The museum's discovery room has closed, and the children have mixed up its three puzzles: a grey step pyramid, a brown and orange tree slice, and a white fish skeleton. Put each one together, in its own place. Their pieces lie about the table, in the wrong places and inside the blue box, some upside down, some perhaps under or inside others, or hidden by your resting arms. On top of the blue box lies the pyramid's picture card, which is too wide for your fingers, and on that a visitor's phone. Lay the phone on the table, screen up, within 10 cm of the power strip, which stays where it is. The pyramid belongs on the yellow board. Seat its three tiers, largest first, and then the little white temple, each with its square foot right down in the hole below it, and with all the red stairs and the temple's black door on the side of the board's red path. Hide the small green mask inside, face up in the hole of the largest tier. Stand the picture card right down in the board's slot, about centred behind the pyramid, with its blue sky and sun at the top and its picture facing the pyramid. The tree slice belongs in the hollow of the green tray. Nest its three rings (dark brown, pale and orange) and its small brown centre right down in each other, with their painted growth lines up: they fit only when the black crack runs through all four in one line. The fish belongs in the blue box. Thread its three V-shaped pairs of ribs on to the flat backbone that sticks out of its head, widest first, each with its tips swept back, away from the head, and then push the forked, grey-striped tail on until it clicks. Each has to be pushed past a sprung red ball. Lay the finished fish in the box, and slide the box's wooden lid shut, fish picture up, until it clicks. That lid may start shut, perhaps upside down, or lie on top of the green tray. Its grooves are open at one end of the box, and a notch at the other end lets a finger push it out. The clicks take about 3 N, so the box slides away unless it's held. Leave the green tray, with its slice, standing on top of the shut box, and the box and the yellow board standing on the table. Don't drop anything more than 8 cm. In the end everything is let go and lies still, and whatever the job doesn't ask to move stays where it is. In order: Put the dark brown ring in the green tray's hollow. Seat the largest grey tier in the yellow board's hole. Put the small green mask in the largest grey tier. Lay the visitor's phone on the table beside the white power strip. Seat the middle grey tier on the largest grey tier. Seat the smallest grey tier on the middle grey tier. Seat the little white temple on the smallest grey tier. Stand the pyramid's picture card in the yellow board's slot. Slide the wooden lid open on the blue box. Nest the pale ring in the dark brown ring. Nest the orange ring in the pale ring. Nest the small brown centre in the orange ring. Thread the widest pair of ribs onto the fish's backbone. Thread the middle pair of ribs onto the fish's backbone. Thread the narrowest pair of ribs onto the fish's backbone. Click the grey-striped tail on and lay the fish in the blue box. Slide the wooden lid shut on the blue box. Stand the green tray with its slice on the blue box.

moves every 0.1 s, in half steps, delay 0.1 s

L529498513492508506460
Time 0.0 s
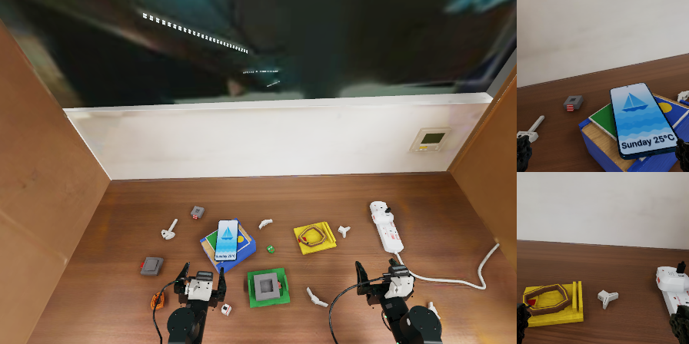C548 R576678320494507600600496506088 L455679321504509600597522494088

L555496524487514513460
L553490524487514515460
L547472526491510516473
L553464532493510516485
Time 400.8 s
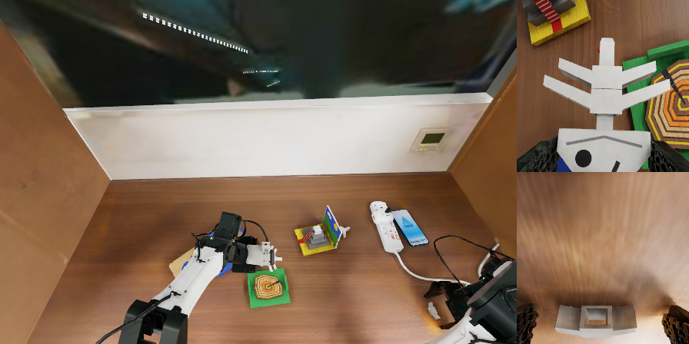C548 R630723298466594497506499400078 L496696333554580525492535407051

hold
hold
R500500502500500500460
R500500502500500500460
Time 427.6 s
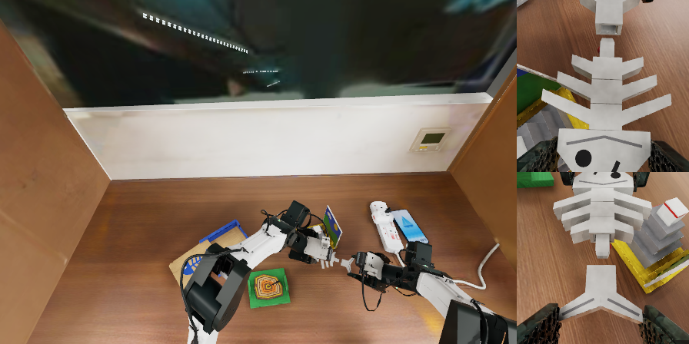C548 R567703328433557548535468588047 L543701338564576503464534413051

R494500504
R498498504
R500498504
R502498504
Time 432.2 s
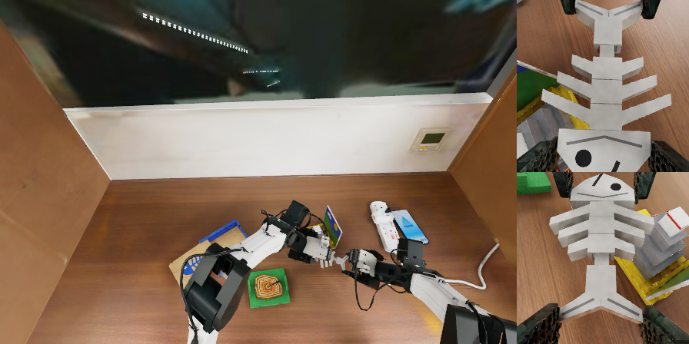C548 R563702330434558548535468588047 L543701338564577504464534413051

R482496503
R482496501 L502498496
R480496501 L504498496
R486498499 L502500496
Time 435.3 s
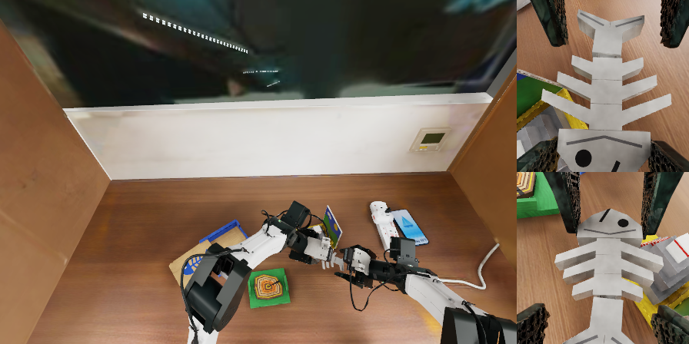C548 R558701330429554545533469589064 L544701338565576502464534413051

R516508505500506492500 L492502506
R510506504500504496500 L494502506
R506504502 L494502504
L496500504
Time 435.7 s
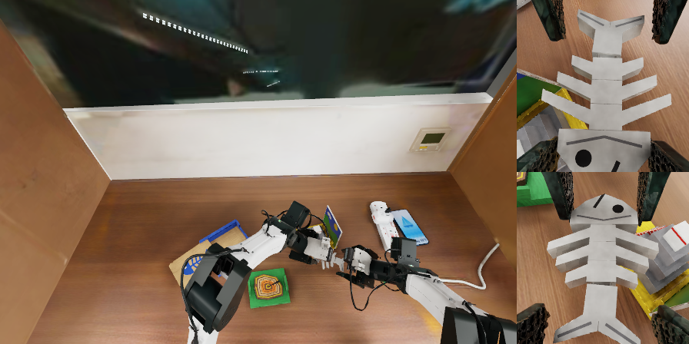C548 R560702331432557547534469588064 L544701337565576502464534413051

L498500504
L498498504
hold
hold
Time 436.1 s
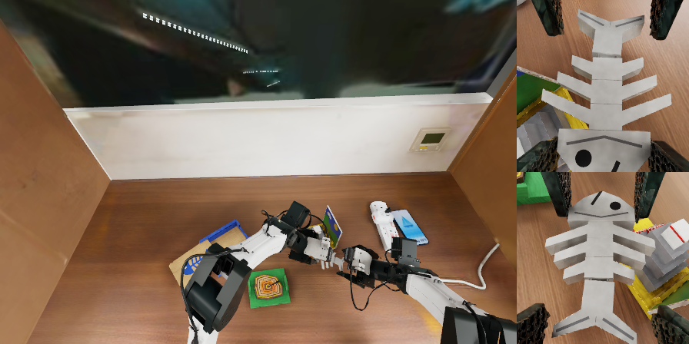C548 R560702331432557547535468588064 L543701338564577503464534413051

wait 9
R504486508504500502500
R509474514508498502500
R522468505508498502500 L494492498500496502490
R532464497508498500500 L486486495500492502490
R536458498514498497500 L458482498498482502490
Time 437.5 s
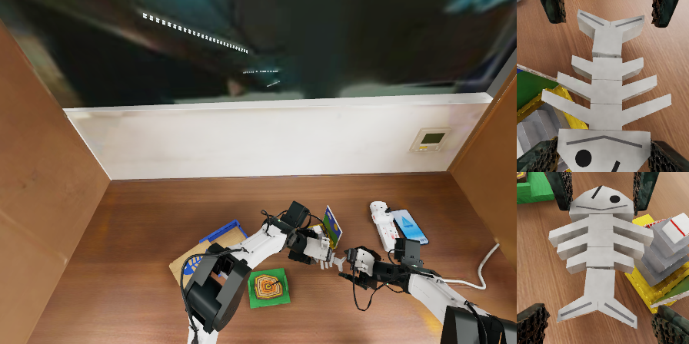C548 R562702329432557546536471589064 L543701338564577503464533413051

R534454502518496495500 L430478501494472502490
R530452505520494495500 L416484502492468502490
R505432516514490493500 L412492502488464503490
R481416527508488492500 L412498496486464505490
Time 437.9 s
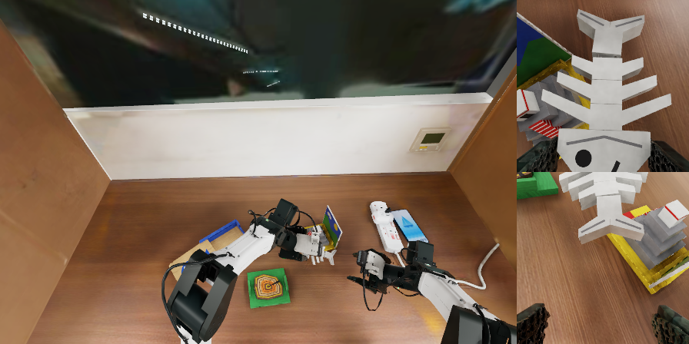C548 R567700326432557546537473589064 L533697340563577511476532409051

R469406533506488490500 L416498496486466505490
R454430544502490492500 L418498498486468503490
R442460553496494492500 L422498498486468503490
R435478557490496494500 L420500496486468503490
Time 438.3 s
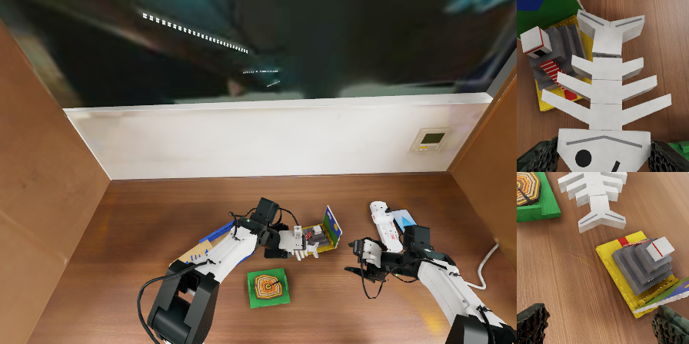C548 R561689331429558541529470591064 L519694341559579518492527404051

R456488546488500497500 L444504493490476502490
R454492544488502495460 L442504495490476502490
R444492551492500494460 L436506493488474503490
R431492557492498494460 L422504496486470503490
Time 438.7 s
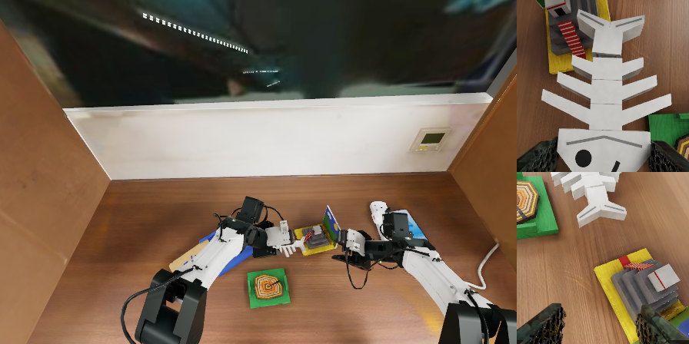C548 R552690337428561534524475594034 L509692343556580522506523403051

R452492544494502496476 L442504495490478502490
R450494544494502496491 L446496498492478502490
R442494549494500494500 L440490503494474500490
R426498555494496494500 L427480513496470500490
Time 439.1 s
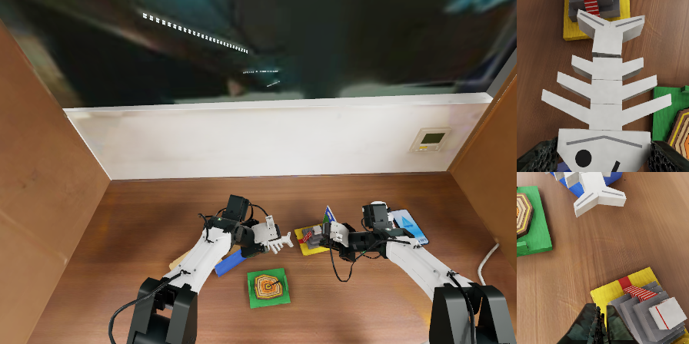C548 R543691343428563529521479596000 L498691344552581526519519404051

R448496544496500496500 L446482510498476500490
R448500542494500494500 L446488506494478500490
R438502545492498494500 L440490507494474500490
R424508547490494494500 L424484511494470500490
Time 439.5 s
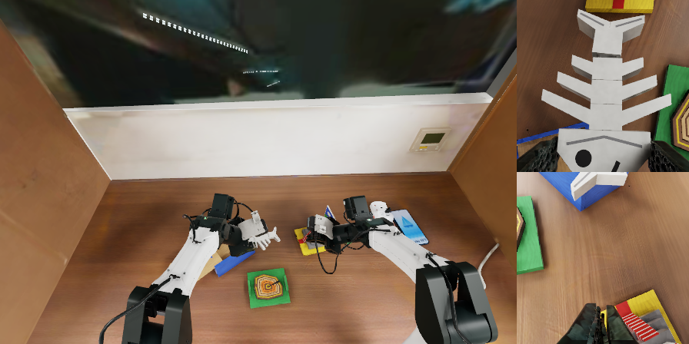C548 R533693349428565524517484597000 L488689346548583530532515406051

R422514546490494494500 L421490516494468502490
R424514547492496494500 L423500518492470502490
R422512550492496494500 L423510518490470502490
R444502537496498496500 L449510512492478502490
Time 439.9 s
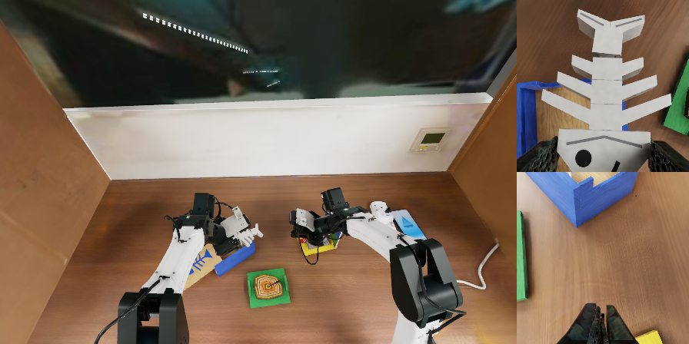C548 R523697354428567516512489599000 L476689347542585533546511412051

R444506537496498496500 L452528508490478502490
R438508539496498496500 L450548504486474501490
R422516546494494494500 L438566503484468501490
R441512529496496494500 L456562496484476501490
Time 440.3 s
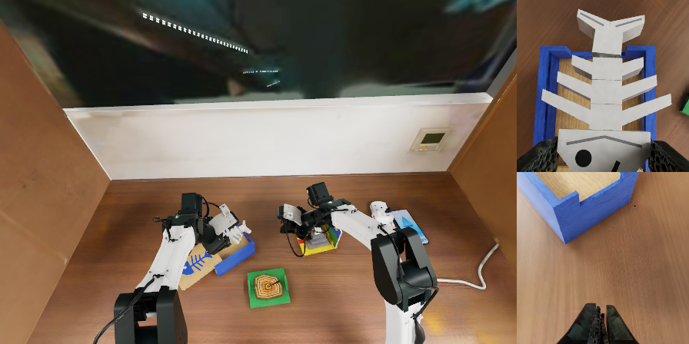C548 R512701361428569510508494599000 L465690349536586537559510420051

R441514531498496496500 L479556485484488501490
R436514535496496496500 L497546486488496501490
R422520542496494496500 L501544488490498500490
R439518525496496496500 L501542488490498500490
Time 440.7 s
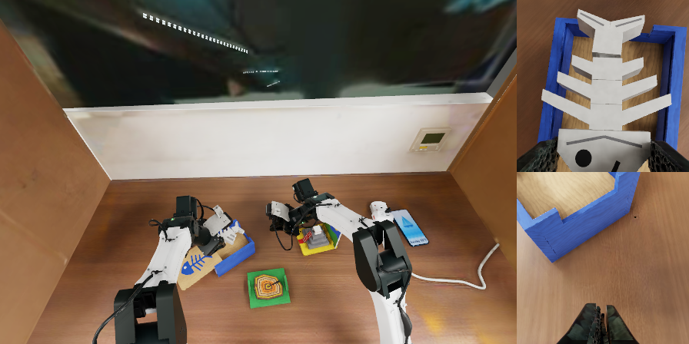C548 R503705366429570505504498600000 L460694350533587537564508423051

R447520518498496496500 L504538490490500498490
R453516516498498496500 L506534492492502498490
R451518518500496498500 L506532496494502498490
R454520510498496496500 L508528496496504496490
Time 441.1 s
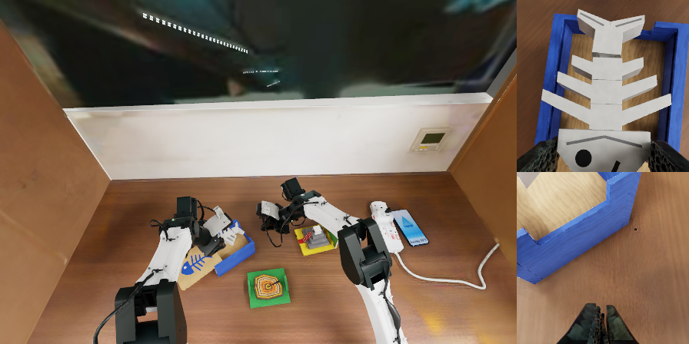C548 R496710369429570501501501600000 L460695350533587537564508424051

R460518508 L508528494494504496490
R464510508500498498500 L510528494494504496490
R468504507 L510528494494506496490
R474500505 L510526494494506496490
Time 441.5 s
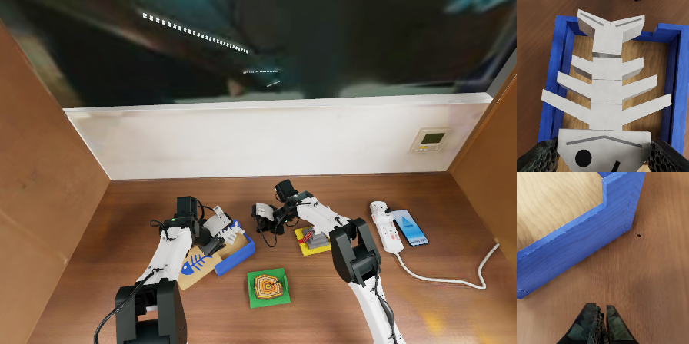C548 R492715370429571498499502600000 L460695350533587537564508424051

R474494499 L510526494496504496490
R474488495 L508524494496504496490
R472486493506500500500 L508524492494504496490
R472484493506500500500 L510524490494504496490
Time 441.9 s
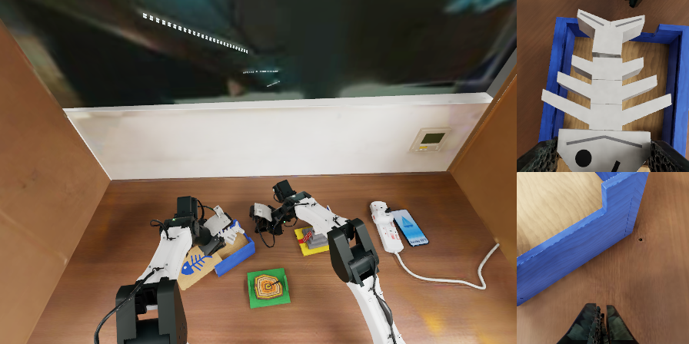C548 R490715369429571498499503600000 L461696351534586537563509423051

R478486491 L508522492494504496490
R486486491 L506516492
R488484495 L504510496
R488482497 L502504498
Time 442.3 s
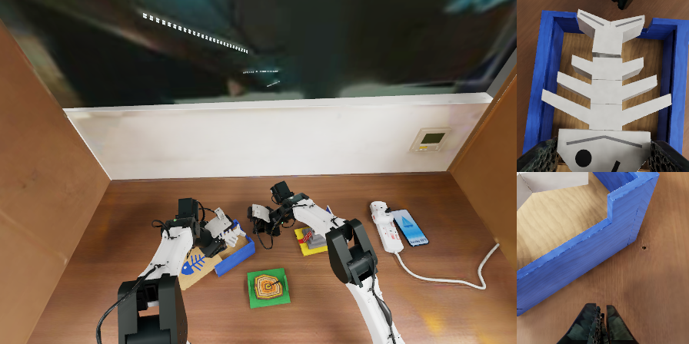C548 R489716369429570498499502600000 L461698350536587535562506422051

R488480499
R488480499
R488480499
R492480500
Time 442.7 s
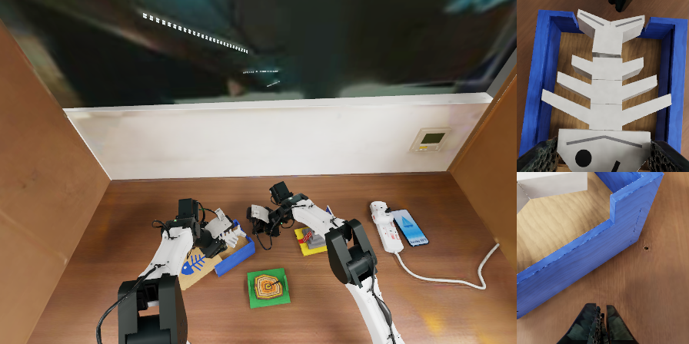C548 R488716368430571498499502600000 L462698349536587534562505422051

R496478504
R500478506
R498480504
R500486504
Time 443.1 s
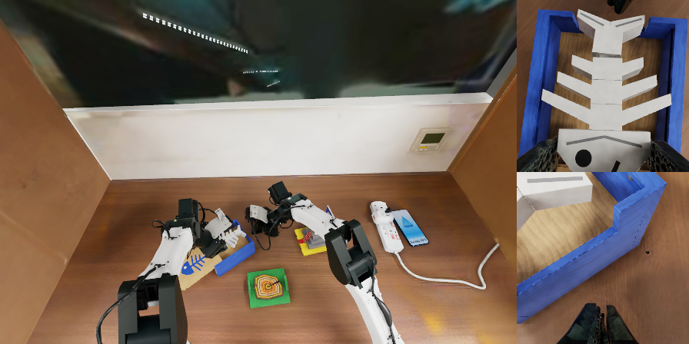C548 R487715368430571498499501600000 L462699349536587534562505422051

R500494502
hold
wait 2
L498506500
L498512498
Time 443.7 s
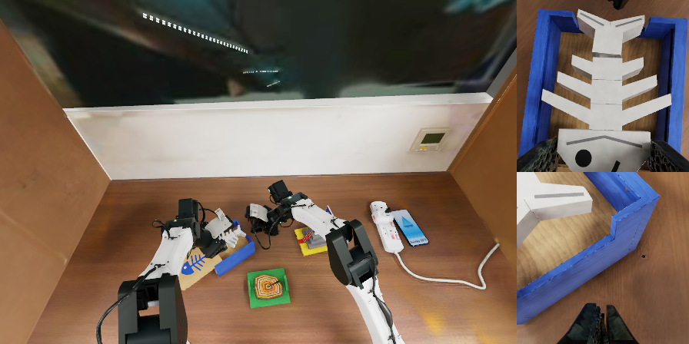C548 R487713368430571499499501600000 L462699349536587534562505422051

L498518496
L496520496
L496518498
L496518498
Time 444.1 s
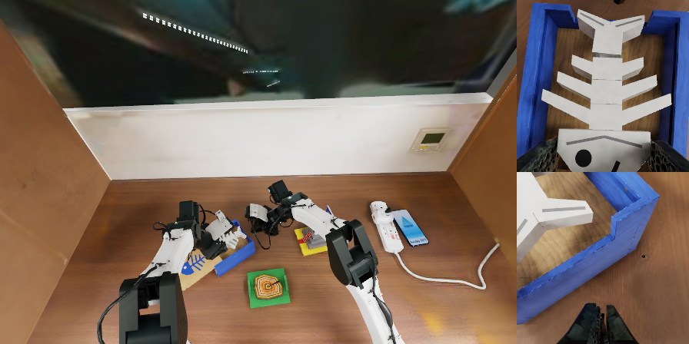C548 R487713368430571499499501600000 L461701349536587534562506422051

L496516500
L496514500
L496512502
L498512504
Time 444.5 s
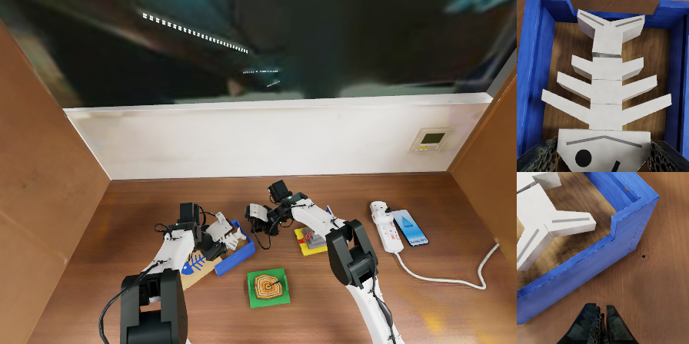C548 R487713368430571499499501600000 L461704350536587534562506422051

L498512504
L498512502
L498510500
L498508498
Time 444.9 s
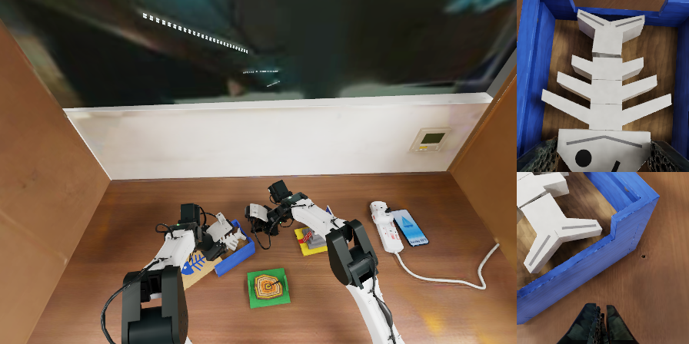C548 R487713368430571499499501600000 L461706350536587534562506422051

L498506498
L498506498
L498504500
hold
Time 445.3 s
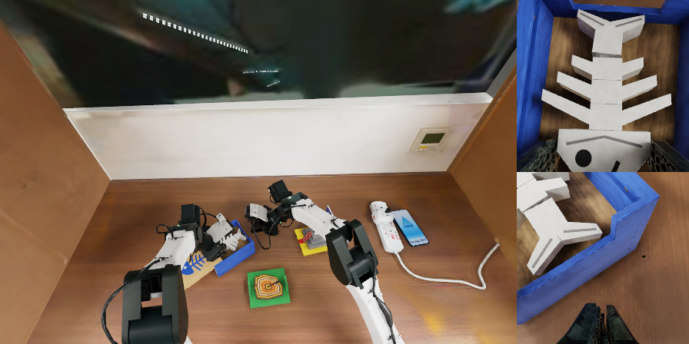C548 R487713368430571499499501600000 L461707350536587534562506422051

hold
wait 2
L500502498
L500504498
L502506498
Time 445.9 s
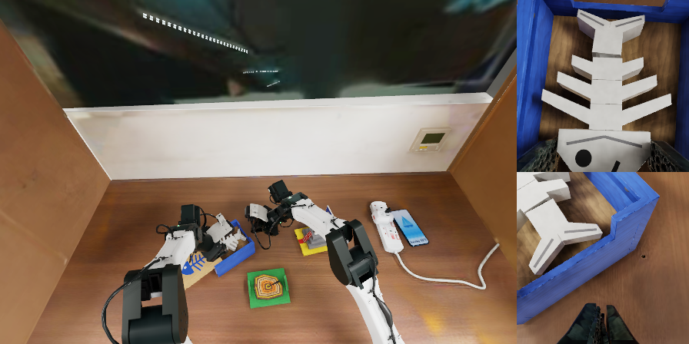C548 R487713368430571499499501600000 L461707350536587534562505422051

L500506500
L500504500
hold
L500500500500500500514
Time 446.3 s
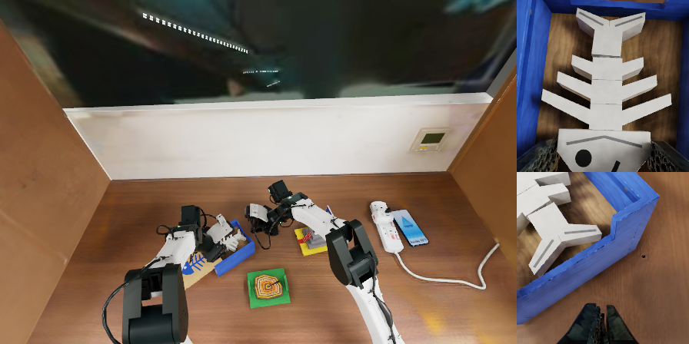C548 R487713368430571499499501600000 L461708350536587534562505422051

L500500500500500500512
L500500500500500500507
hold
hold
